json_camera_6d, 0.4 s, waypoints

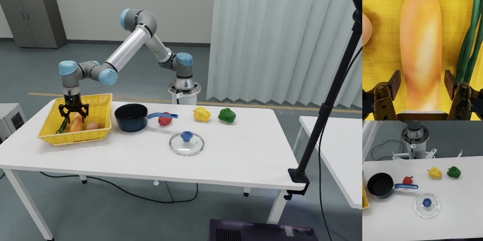R -553 5 1211, -11 84 53, -97 3 -25, 65. Camera 720, 0 -83 -56
{"arm": {"position": [-0.553, 0.005, 1.211], "rotation": [0.227, 0.539, -0.811, -0.968, 0.034, -0.248], "gripper": 0.065}}

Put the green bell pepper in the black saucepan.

{"arm": {"position": [-0.553, 0.008, 1.215], "rotation": [0.225, 0.542, -0.810, -0.970, 0.044, -0.240], "gripper": 0.066}}
